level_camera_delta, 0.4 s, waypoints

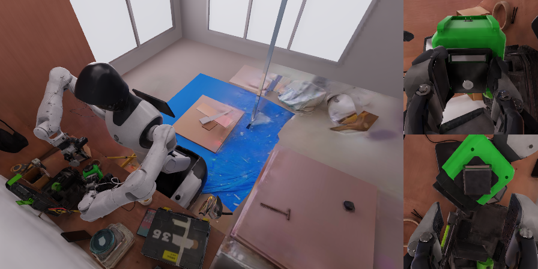R -707 984 637, 53 79 -31, -16 -26 -95, 66. L -631 1052 563, -35 35 87, 21 93 -29, 38. Camera 1278, 0 76 65, 100 0 0

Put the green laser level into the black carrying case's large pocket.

R507518488500497497501 L499499501500500501462
